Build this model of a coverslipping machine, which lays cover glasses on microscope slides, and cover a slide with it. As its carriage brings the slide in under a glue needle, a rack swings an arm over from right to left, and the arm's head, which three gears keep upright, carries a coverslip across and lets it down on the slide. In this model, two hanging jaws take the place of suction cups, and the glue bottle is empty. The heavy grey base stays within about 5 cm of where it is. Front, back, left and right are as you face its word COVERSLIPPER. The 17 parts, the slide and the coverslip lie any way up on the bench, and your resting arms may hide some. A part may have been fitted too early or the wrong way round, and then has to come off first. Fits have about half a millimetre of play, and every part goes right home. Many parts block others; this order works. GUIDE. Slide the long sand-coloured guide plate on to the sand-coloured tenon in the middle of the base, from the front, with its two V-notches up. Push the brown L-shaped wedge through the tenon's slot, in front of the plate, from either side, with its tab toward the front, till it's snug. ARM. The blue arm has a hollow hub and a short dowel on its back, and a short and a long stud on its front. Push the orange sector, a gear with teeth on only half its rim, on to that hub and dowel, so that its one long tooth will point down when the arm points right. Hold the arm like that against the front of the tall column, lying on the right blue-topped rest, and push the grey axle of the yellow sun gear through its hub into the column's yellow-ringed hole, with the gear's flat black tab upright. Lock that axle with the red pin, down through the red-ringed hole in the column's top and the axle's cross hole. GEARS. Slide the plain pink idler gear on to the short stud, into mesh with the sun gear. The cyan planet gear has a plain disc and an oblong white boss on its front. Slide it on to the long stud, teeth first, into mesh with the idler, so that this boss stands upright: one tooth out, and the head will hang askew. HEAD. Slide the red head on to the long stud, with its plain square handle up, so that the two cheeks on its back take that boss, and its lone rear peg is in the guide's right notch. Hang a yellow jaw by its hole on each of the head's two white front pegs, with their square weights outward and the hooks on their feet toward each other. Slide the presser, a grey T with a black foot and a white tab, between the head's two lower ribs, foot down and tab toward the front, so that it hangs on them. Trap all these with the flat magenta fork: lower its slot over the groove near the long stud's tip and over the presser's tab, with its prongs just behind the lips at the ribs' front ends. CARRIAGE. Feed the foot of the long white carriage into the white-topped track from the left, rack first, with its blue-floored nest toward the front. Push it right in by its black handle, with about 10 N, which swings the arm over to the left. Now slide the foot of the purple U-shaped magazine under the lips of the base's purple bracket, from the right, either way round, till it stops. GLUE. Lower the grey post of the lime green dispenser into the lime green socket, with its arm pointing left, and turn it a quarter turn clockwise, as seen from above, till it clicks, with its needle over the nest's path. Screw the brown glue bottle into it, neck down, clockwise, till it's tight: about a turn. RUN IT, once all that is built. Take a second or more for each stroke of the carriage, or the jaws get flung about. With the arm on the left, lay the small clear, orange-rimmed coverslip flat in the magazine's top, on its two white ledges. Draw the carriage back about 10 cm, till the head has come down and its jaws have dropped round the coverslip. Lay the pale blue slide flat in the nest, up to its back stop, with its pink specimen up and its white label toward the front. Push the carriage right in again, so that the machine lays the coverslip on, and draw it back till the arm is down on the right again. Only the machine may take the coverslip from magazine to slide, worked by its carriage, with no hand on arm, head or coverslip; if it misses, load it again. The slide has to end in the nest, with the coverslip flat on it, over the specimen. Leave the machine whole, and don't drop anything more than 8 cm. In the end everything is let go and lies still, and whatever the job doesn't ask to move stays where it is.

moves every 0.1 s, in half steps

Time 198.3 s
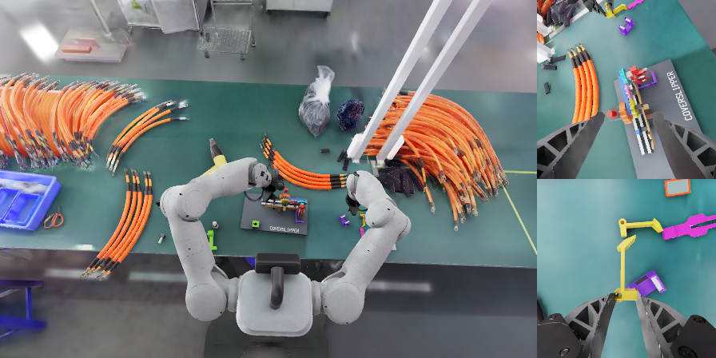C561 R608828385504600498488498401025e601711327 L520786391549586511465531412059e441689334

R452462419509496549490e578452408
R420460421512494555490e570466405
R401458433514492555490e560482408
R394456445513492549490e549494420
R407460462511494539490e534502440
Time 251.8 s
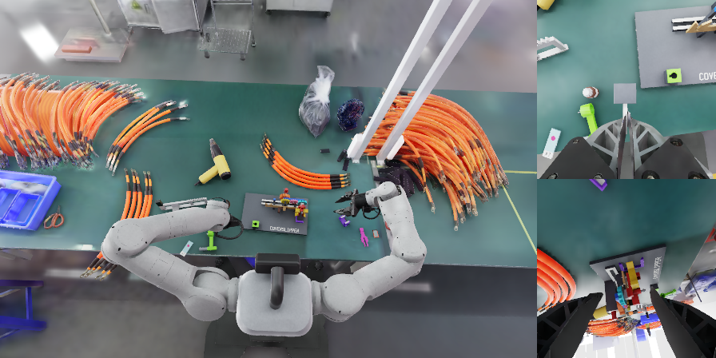C561 R585812383427568509473483405059e620736307 L459803361504597525598500482004e403694307

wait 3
L498500506e502500504
L494502523505500508497e513496519
L489502547509500515497e529494540
L496504564512500521497e544494561
L513508577514502523497e560502578
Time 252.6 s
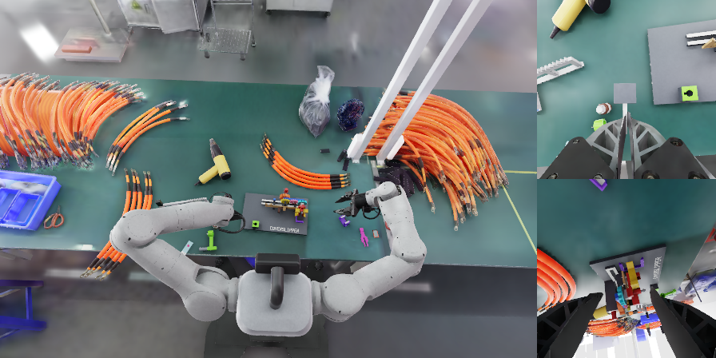C561 R585812383427568509473483405059e620736307 L457802372492594532598513484004e410694316

L541516577513506521497e573514593
L577524573515506517497e587530600
L614536560513506511497e599552603
L653550535508508503497e609574601
L681562503504506496497e614592588
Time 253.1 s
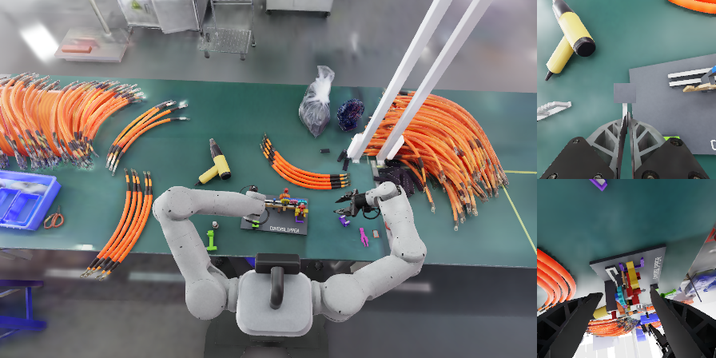C561 R585812383427568509473483405059e620736307 L483808389484588545595526483004e432704338

L698568466497502488497e617606572
L702568434491498483497e614614552
L694562408485494479497e609616533
L677552393481492479497e597610513
L651538389477490482497e584598500
